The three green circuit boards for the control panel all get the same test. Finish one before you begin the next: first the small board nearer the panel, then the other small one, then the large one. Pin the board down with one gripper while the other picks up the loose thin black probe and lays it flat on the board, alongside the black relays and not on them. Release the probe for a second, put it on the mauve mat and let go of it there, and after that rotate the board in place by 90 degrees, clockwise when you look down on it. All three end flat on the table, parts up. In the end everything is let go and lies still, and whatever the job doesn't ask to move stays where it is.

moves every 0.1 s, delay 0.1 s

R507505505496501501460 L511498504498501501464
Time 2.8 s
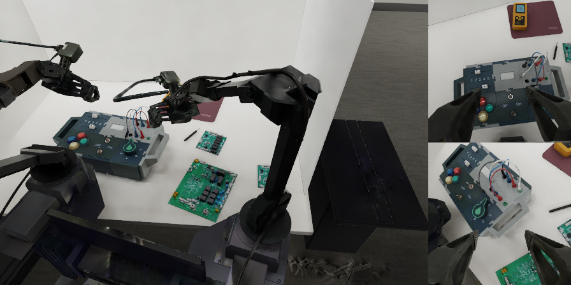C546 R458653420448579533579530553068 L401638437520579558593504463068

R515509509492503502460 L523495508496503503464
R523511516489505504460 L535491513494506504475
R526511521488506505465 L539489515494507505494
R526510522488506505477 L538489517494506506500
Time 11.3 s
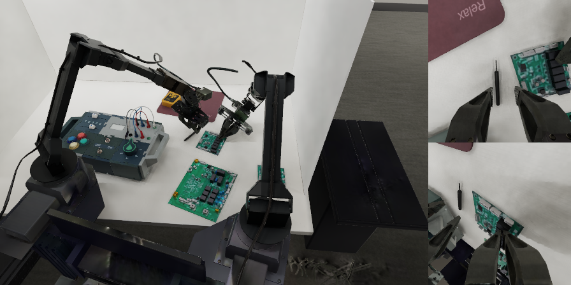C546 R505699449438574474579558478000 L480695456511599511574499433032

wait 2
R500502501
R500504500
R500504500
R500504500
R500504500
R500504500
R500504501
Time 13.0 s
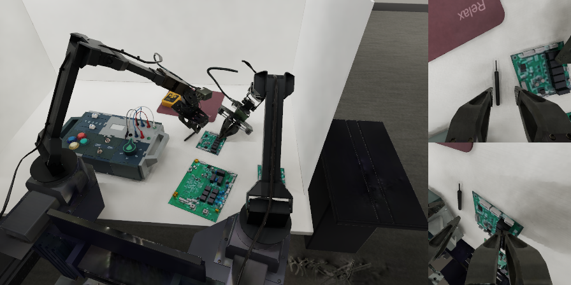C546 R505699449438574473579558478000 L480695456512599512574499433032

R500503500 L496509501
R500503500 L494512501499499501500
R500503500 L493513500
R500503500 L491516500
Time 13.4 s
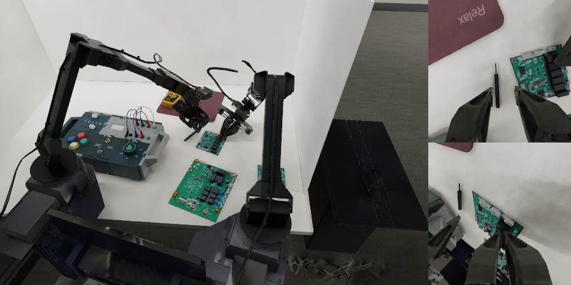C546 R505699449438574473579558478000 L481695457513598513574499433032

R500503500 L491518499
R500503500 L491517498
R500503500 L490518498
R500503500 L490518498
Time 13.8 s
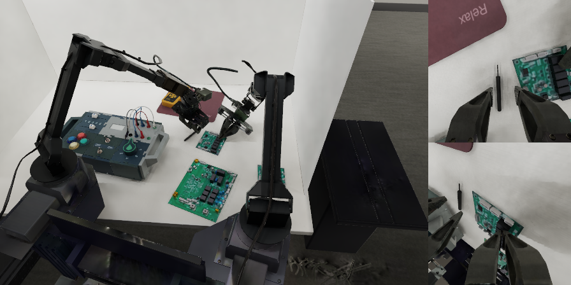C546 R505699449438574473579558478000 L480697457514598513574499433032

R500503500 L490517498
R500503500 L491517498
R500503500 L491518497
R500503500 L492518497
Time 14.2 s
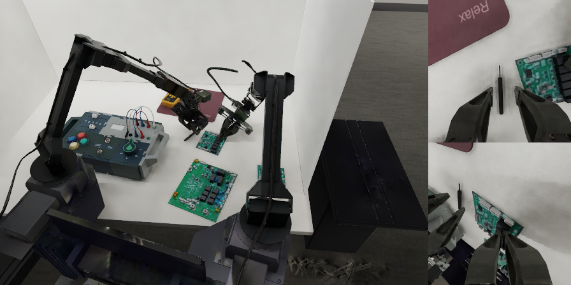C546 R505699449438574473579558478000 L480700458513598513574499433032

R500503500 L493518497
R500503500 L492518497
R500503500 L492518497
R500503500 L493517497
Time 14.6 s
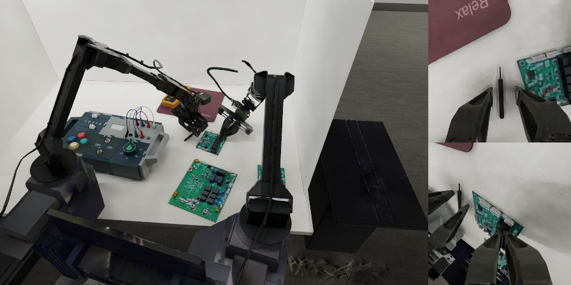C546 R505699449438574473579558478000 L480702458513598513574499433032

R500503500 L492517497
R500503500 L500500500500500500500
R500503500
R500503500
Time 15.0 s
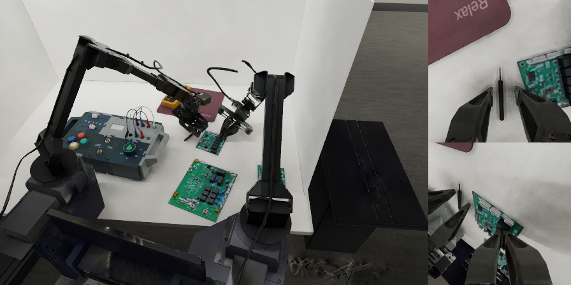C546 R505699449438574473579558478000 L480702458514598513574499433032

R500503500
R500503500 L500502500
R500503500 L500502500
R500503500 L500502500500500500468
R500503500 L499502500500500500469
R500503500 L499502500500500500481
R500503500 L499502499500500500494
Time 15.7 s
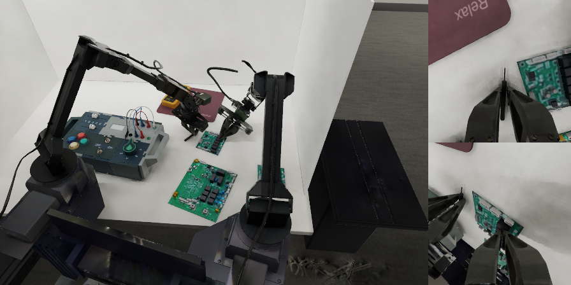C546 R505699449438574473579558478000 L480702458514598513574499433007

R500503500 L499502499500500500495
R500503500 L499502499500500500495
R500503500 L499502499
R500503500 L499502499
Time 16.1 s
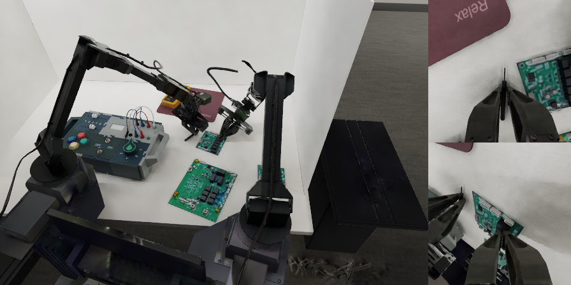C546 R505699449438574473579558478000 L480702458514598514574499433007

R500503500 L499502499
R500503500 L498502498
R500503500 L498502498
R500503500
R500503500 L499502499
R500503500
R500503500
R500503500
R500503500 L499494500
R500503500 L499487499
R500503500 L505476495498494498495
R500503500 L513464493497489495495
R500503500 L525466489497485493495
R500503500 L532474484497485493495
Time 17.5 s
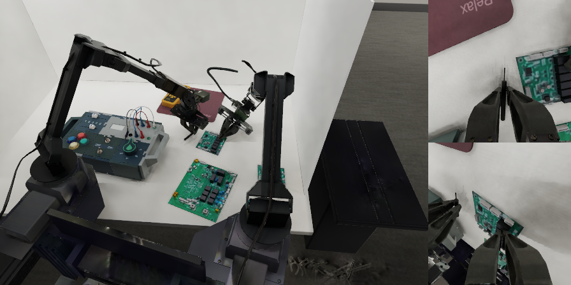C546 R505699449438574473579558478000 L481697455514599510581495442007

R500503500 L532480485498489493495
R500503500 L527488490499491493495
R500503500 L521495495499491494495
R500503500 L519499498499492494495
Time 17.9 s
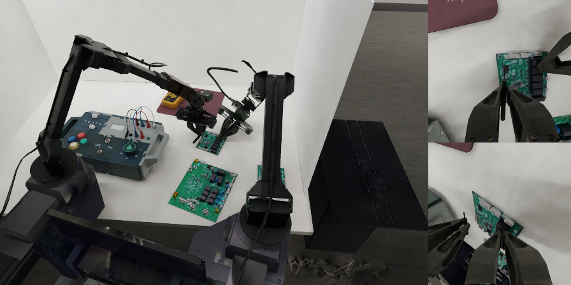C546 R505699449438574473579558478000 L488696450517598509588488454007

R500503500 L517502497499494495495
R500503500 L514502497499495496495
R500503500 L512499498500497497495
R500503500 L510500501
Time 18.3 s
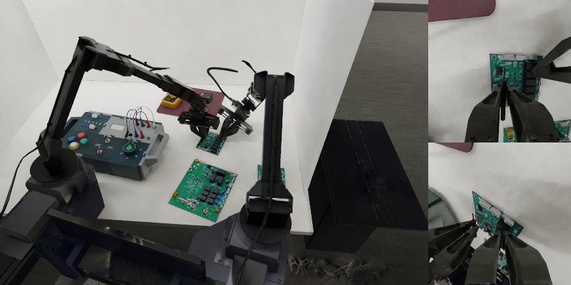C546 R505699449438574473579558478000 L490698448519598508591485461007

R500503500 L509502502
R500503500 L507503502
R500503500 L508502502
R500503500 L508500502
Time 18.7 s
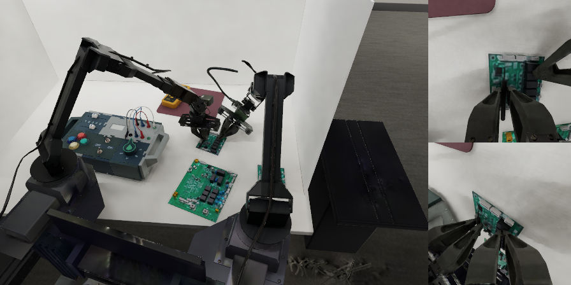C546 R505699449438574473579558478000 L491700448520598508591485461007

R500503500 L508497502
R500503500 L508495502
R500503500 L508494502
R500503500 L507494502
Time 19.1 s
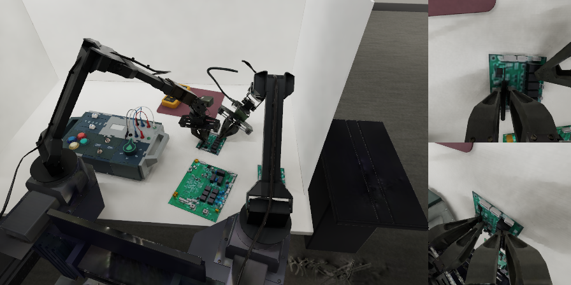C546 R505699449438574473579558478000 L491701448520598508591485461007

R500503500 L506495502
R500503500 L503497501
R500503500 L502498500
R500503500
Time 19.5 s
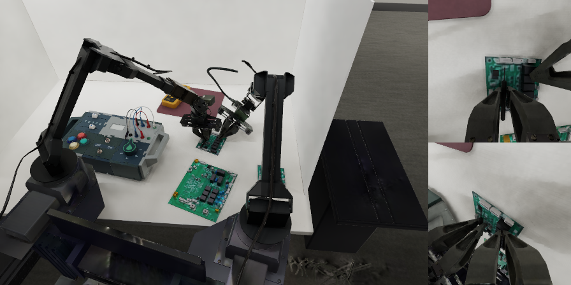C546 R505699449438574473579558478000 L492700448521597508591484461007

R500503500
R500503500 L500500503
R500503500 L499500506
R500503500 L498501507
R500503499 L497503508
R500503500 L496506506
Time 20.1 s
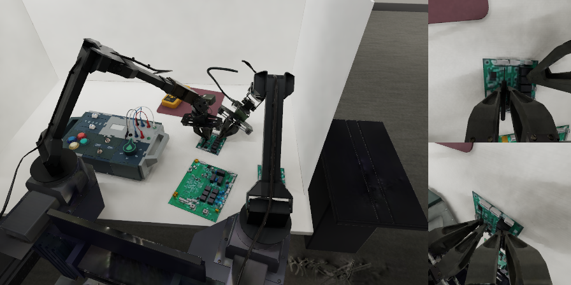C546 R505699449438574473579558478000 L493700449522597509590483461007

R500503500 L495508505
R500503500 L496510503
R500503500 L496510503
R500503500 L497510503
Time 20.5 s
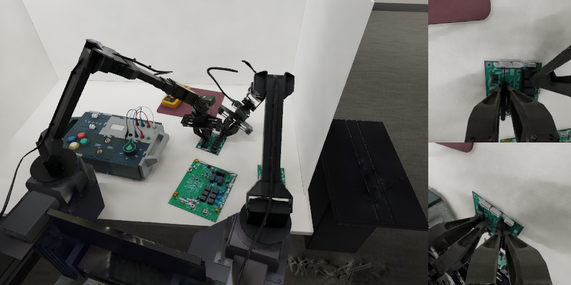C546 R505699449438574473579558478000 L493702449522597508590483461007

R500503500 L500500500
R500503499 L500500500
R500503499
R500503500
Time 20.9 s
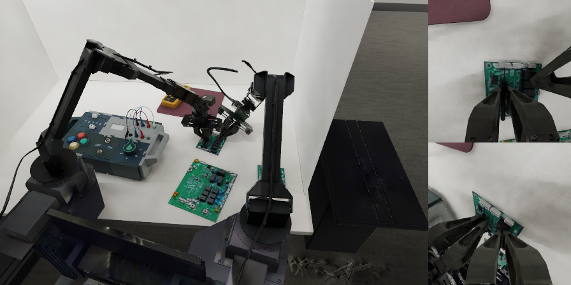C546 R505699449438574473579558478000 L493701450522597509591483461007

R500503500 L499500501500500500520
R500503500 L498500500500500500520
R500503500 L498500499500500500515
R500503500
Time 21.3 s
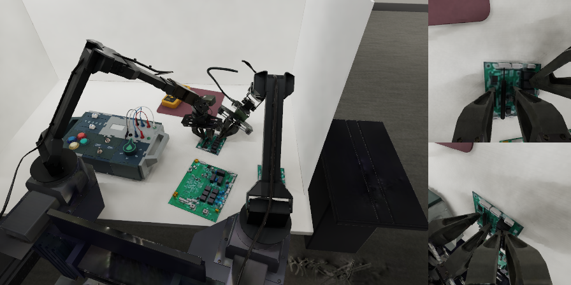C546 R505699449438574473579558478000 L493701450522597509591483461025

R500503500 L498501500
R500503500 L498503500
R500503499 L498503500
R500503500 L498503500
R500503500 L497502500
